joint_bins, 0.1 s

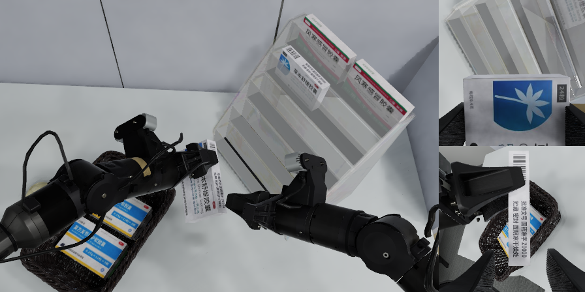R joints 36 59 -48 36 33 9, 219 -66 314, 43 73 -53, 26 -67 -70, 43. L joints -42 82 -61 -19 23 -35, 303 12 278, 49 -60 -63, -2 -73 68, 72. Camera -20 -7 897, 50 -3 -86, 1 -100 4

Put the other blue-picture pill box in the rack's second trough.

128 128 128 128 128 127 112 128 128 128 128 128 128 180
